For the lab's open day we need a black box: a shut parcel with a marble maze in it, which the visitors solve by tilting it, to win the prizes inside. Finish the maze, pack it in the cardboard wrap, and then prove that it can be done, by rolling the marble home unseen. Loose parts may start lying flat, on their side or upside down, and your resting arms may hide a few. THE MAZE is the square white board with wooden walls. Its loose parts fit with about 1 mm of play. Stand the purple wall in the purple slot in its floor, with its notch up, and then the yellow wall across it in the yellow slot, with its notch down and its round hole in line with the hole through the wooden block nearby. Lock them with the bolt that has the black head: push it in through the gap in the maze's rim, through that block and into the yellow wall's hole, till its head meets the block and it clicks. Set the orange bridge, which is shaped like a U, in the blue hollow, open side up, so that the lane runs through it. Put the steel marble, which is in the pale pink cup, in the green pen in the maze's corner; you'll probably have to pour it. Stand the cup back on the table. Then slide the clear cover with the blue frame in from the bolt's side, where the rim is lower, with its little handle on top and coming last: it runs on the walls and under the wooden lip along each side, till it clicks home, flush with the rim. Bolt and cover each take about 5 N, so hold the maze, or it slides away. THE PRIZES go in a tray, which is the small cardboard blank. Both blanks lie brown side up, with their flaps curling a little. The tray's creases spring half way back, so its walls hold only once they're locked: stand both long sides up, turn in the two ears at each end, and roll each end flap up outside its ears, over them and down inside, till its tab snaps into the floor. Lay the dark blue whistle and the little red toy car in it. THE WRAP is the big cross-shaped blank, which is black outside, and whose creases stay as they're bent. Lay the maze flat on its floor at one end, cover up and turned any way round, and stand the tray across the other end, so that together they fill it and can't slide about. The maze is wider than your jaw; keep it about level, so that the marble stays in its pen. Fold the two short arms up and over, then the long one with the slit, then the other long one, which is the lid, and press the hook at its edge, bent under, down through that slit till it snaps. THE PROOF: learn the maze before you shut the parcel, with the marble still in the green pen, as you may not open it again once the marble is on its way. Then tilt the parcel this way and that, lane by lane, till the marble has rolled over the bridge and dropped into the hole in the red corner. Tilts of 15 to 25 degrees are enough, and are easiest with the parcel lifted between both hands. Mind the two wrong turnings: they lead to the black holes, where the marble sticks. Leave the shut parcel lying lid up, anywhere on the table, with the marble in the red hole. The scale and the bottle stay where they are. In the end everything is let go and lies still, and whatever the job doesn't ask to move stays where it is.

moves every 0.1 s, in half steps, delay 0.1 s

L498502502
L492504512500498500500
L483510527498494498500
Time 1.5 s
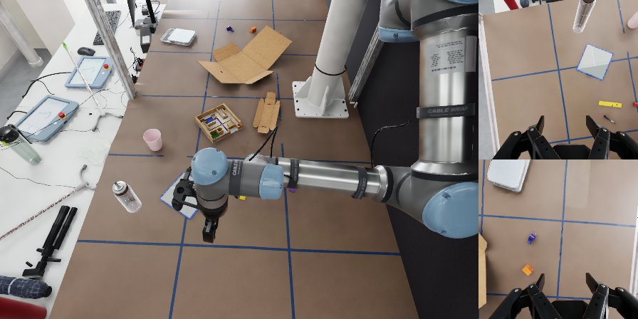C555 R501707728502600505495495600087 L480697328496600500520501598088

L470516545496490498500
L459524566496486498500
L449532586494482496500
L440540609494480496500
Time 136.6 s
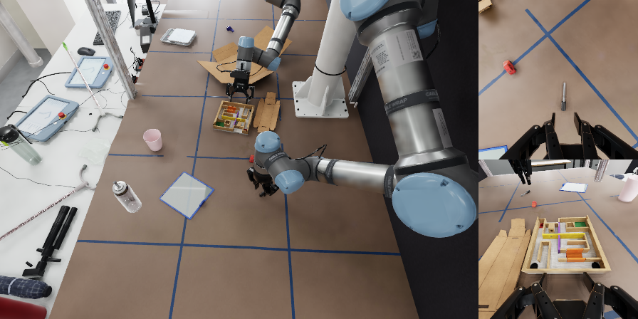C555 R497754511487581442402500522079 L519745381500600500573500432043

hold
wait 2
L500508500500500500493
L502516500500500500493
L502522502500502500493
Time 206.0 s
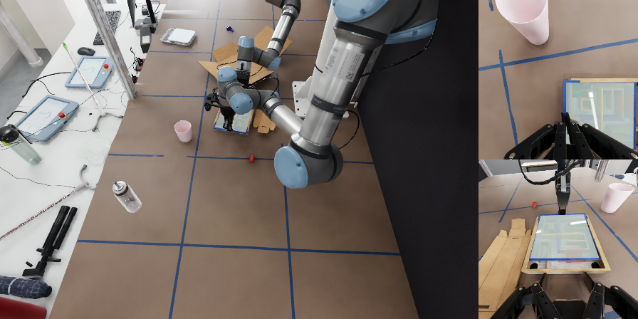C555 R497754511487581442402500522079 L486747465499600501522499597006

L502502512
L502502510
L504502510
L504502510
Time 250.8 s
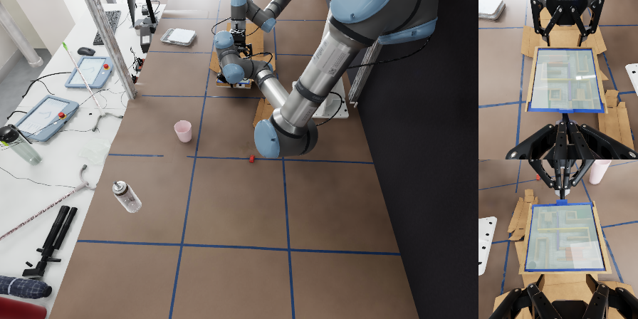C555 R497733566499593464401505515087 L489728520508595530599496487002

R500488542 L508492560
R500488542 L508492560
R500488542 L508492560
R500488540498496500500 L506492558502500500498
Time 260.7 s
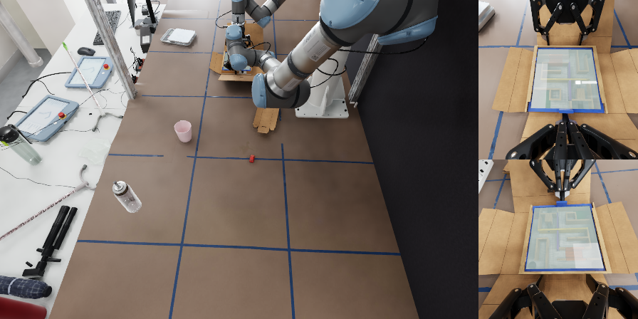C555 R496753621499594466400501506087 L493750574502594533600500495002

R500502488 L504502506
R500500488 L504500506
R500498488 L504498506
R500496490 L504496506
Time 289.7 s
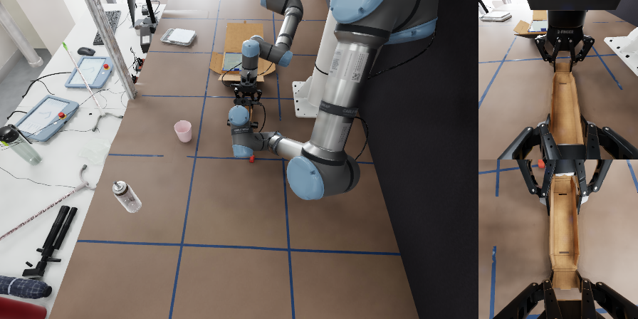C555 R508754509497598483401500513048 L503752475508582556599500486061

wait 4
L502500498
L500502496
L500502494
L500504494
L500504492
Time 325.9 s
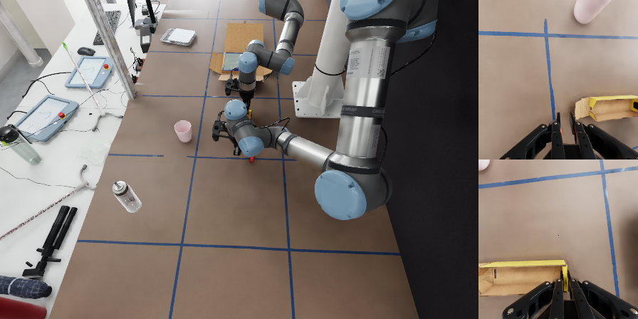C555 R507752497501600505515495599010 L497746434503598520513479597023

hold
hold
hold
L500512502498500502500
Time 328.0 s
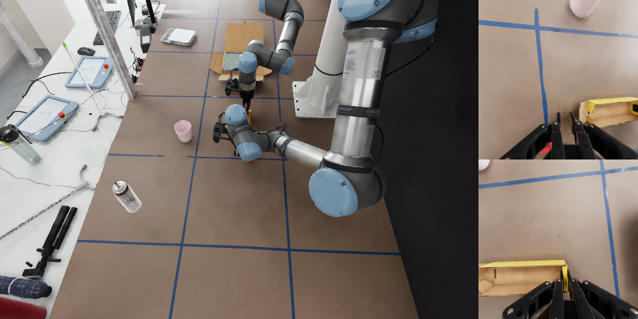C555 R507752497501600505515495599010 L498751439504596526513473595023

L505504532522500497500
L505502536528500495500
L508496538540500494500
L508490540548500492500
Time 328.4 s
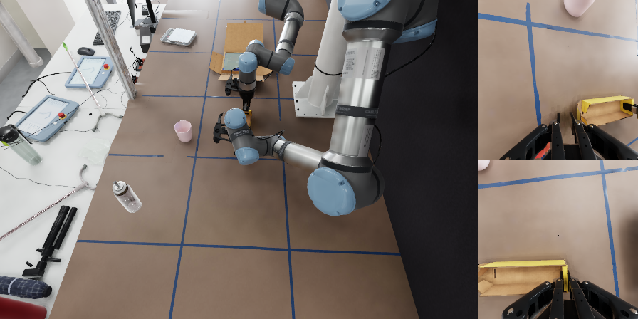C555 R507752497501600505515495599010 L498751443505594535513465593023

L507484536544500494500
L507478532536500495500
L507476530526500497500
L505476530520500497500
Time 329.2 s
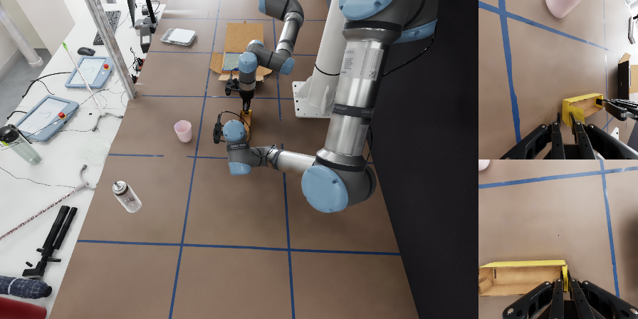C555 R507752497501600505515495599010 L499747451508582556512443582023

L507502526
L507504522
L505504522
L505504522
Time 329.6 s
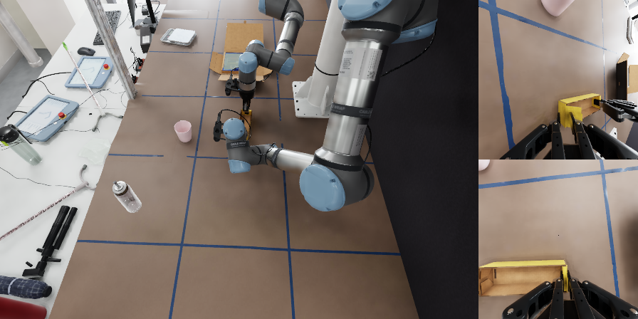C555 R507752497501600505515495599010 L500747454508582557511443581023

L505504520
L505506518486498503500
L505510516474498503500
L504510512474500503500
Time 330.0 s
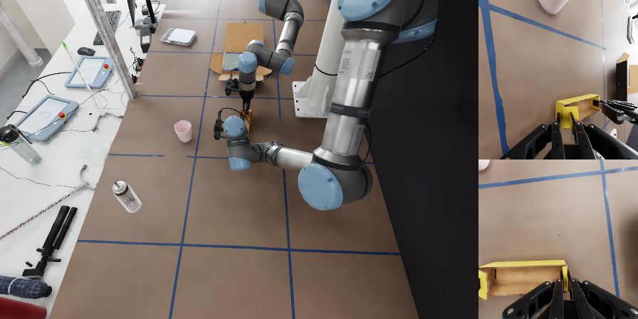C555 R507752497501600505515495599010 L500747457508583556511444582023

L506512506462500506500
L506512502456500506500
L506512500460500506500
L506512498458500506500
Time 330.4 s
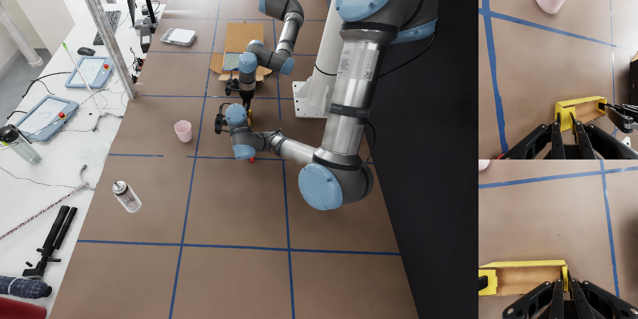C555 R507752497501600505515495599010 L500748458506590543512456589023

L506512498460500504500
L504512500460500504500
L504510500466500503500
L504510500470502503500
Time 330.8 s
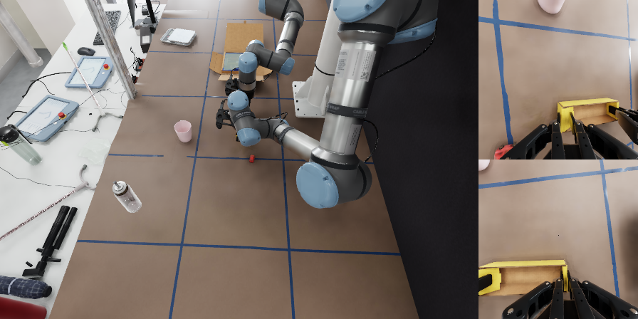C555 R507752497501600505515495599010 L500749458504596528512472595023

L504508500472502503500
L504510500472502503500
L504510500472500503500
L504510500472500503500
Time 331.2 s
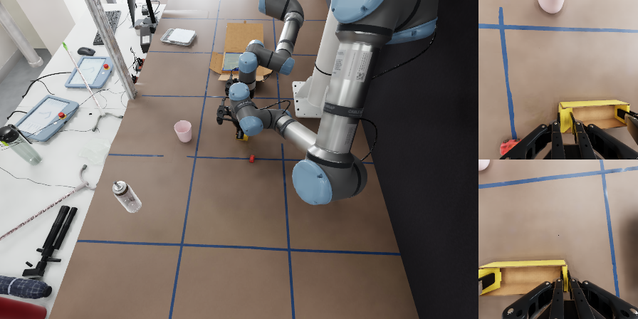C555 R507752497501600505515495599010 L500750458503598517513483598023

L504508498474500503500
L502508496476500503500
L502506494478500503500
L502506494478500503500
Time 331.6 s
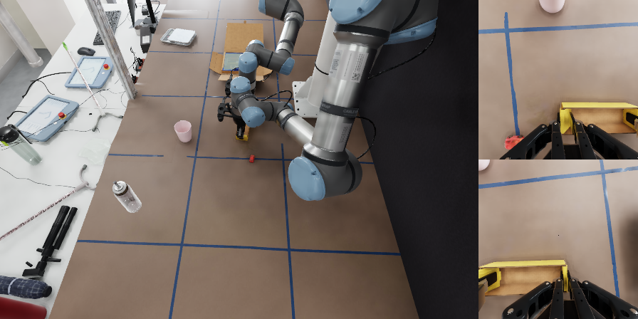C555 R507752497501600505515495599010 L500751458501600505513495599023

L502506492480502503500
L502506494484502503500
L502504496490502502500
L504504498494500502500
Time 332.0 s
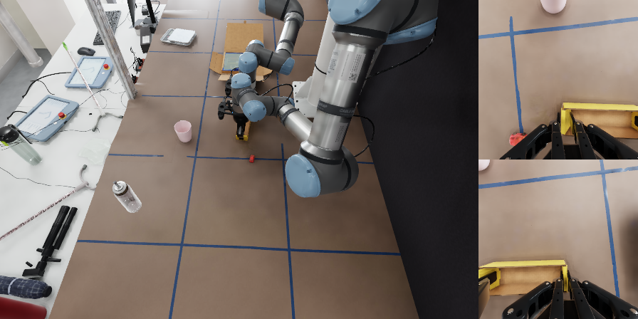C555 R507752497501600505515495599010 L500751457500600497513503599023

L504504500
L504504500
L502502500
hold
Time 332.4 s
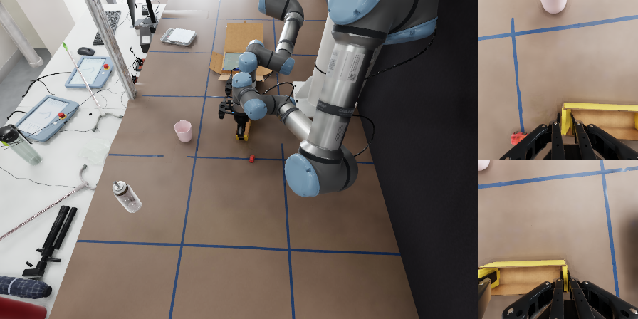C555 R507752497501600505515495599010 L500751456499600495513505599023

hold
hold
hold
L500500500500500498477
L500500500500500498477
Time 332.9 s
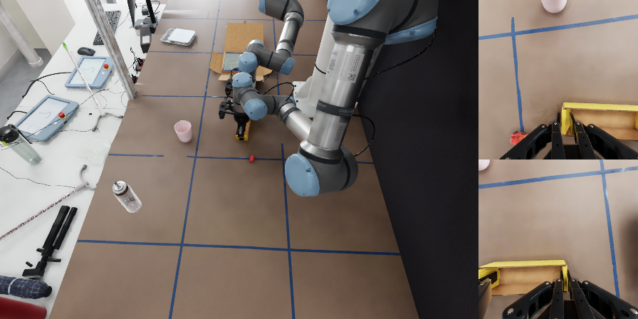C555 R507752497501600505515495599010 L500752456499600495513506599023

L500500500500500498477
hold
L498500498500500500487
L498500500500500500491
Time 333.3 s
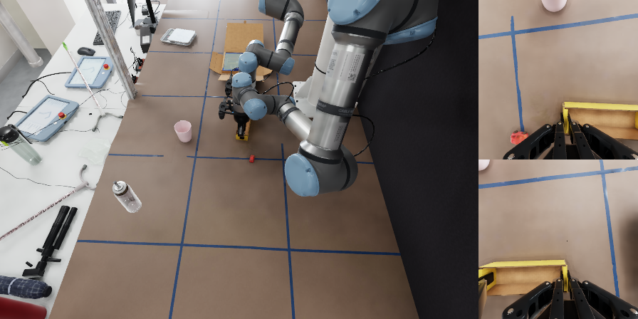C555 R507752497501600505515495599010 L501752456500600495513505599010

L498500500500500502491
L498500500500500502491
hold
hold
hold
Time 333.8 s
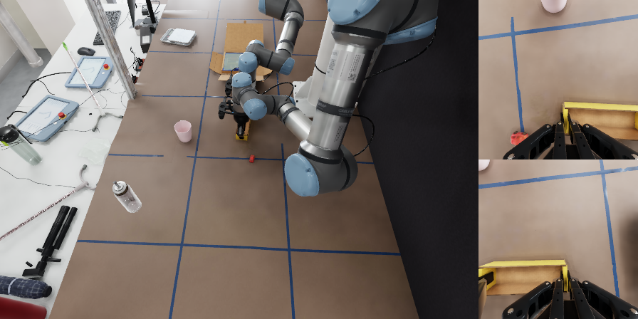C555 R507752497501600505515495599010 L500751456499600495513505599010

hold
hold
hold
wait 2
R500500500500500500514 L502500500500502498514
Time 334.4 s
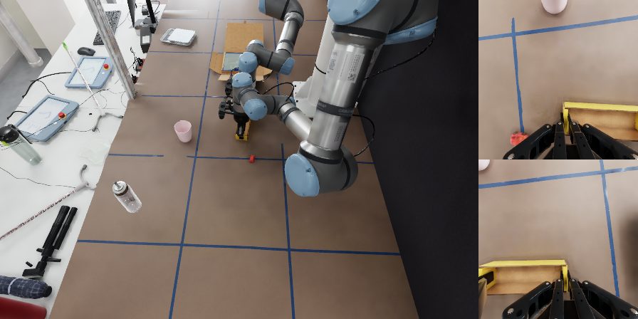C555 R507752497501600505515495599010 L500752456499600495513506599010

R500500500500500500513 L502500500500502498514
R500500500500500500513 L502500502500502498514
R500500500500500500513 L500500500500500500514
R500500500500500500512 L498500500500500500510
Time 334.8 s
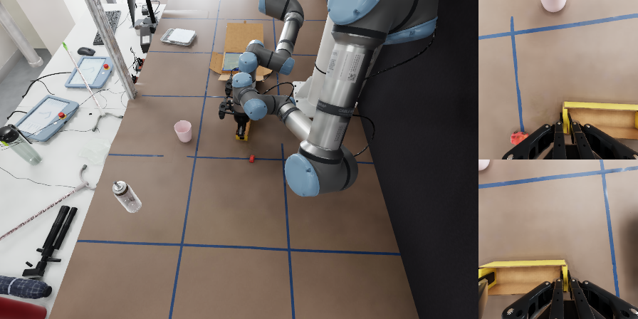C555 R507752497501600505515495599017 L501752456500600495514505599018

hold
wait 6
R500488500 L500490500
R500476500 L502478500
R500464500 L502468500
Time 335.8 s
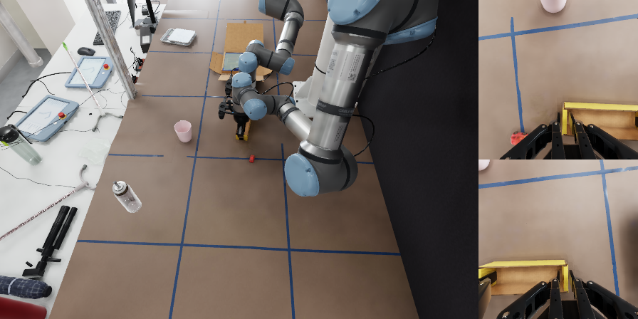C555 R507752497501600505515495599023 L500751456499600495513505599023

R500456500 L502460502
R498452502 L502456500
R498450502 L502456500
R498454502 L502458500
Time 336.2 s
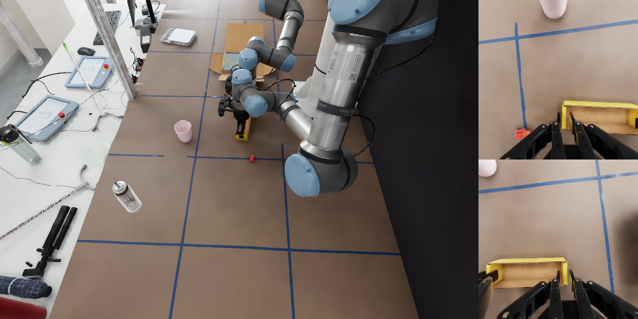C555 R508747497501600505515495599023 L500747457499600495513505599023

R498466502 L502468500
R498476502 L502478500
R498486502 L502488500
R498492500 L504494500
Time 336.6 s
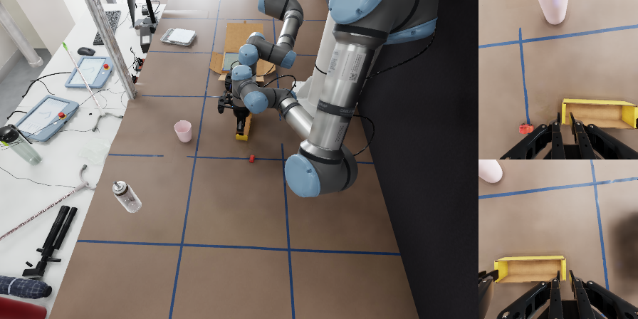C555 R507743497501600505515495599023 L500743457499600495513505599023

R498494500 L504498500
L502500498
hold
hold
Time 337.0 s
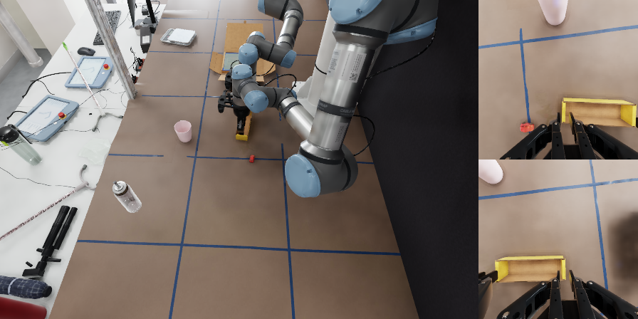C555 R507742497501600505515495599023 L500742457499600495514505599023

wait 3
L500502500500498500500
L502502494500492500500
L504502488500482500500
L507504480502472502500
L509504472502460502500
L511502466502448504500
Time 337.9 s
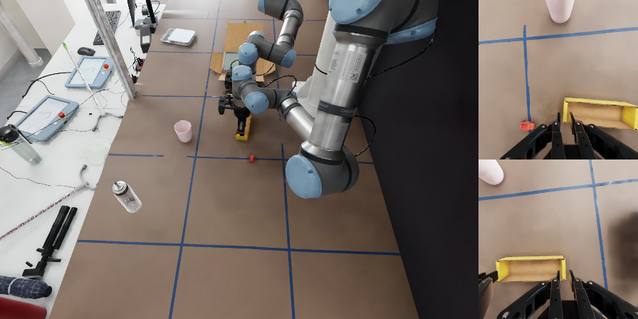C555 R507742497501600505515495599023 L501743455500600495507505600023

L514500457504438504500
L516500451504430504500
L520500447504422504500
L522500443504416502500
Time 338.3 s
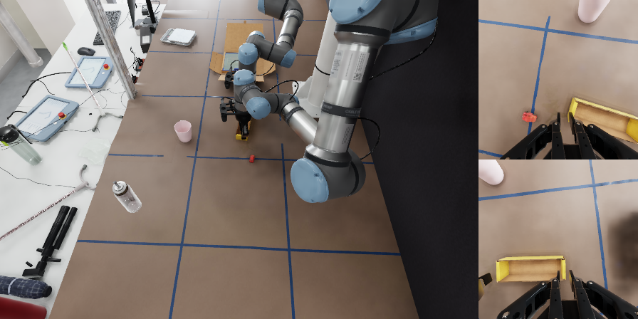C555 R507742497501600505515495599023 L502744451499600496487504599023

L524498439504412502500
L525496437504410502500
L525496437504408502500
L526494439504408502500
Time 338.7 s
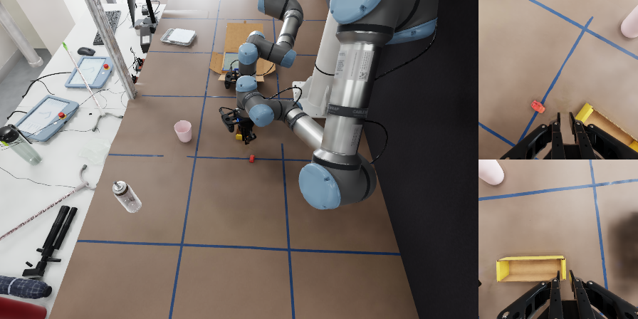C555 R507742497501600505515495599023 L505744443500600497450502586023

L526492441504410502500
L526492443504412502500
L526490447504418502500
L524490451502424500500
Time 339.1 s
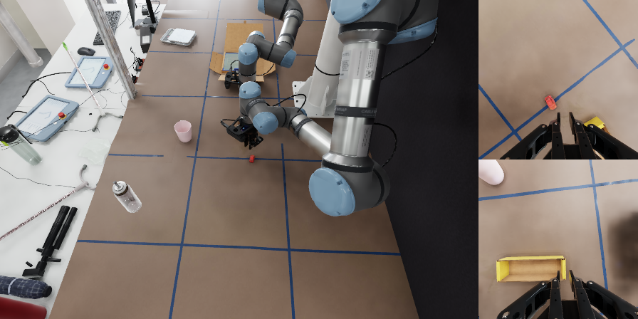C555 R507742497501600505515495599023 L508744436500600499421501562023

L522490457502432500500
L519490463502442500500
L515492471502454500500
L511494480502466500500
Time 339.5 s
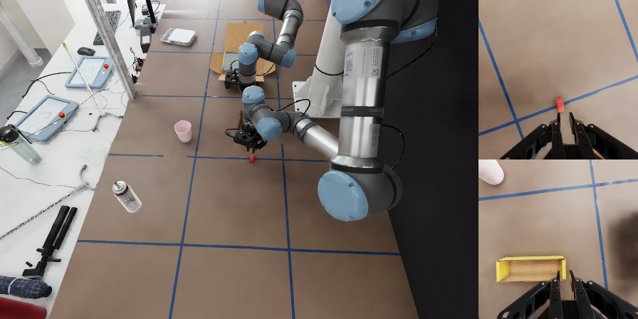C555 R507742497501600505515495599023 L511743430500600499407500536023

L508494488502478500500
L504496494502488500500
L502496496500494500500
hold
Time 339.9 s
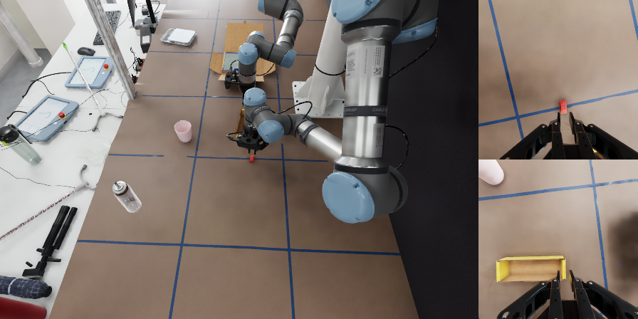C555 R507742497501600505515495599023 L512742428500600500403500526023

hold
hold
hold
hold
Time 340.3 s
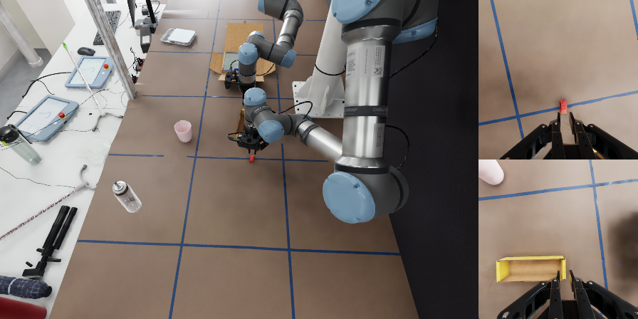C555 R507742497501600505515495599023 L512742428500600500403500525023

hold
hold
hold
L500510500500498500521
L500518498500496500521
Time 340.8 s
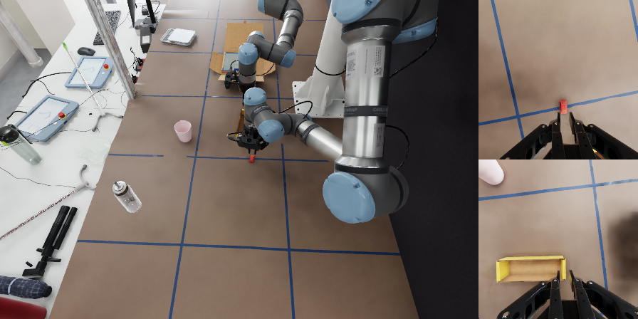C555 R507742497501600505515495599023 L512742428500600500403500525023

L500524496500494500521
L500530496500494500521
L500530496502494500512
L500528498502494500500
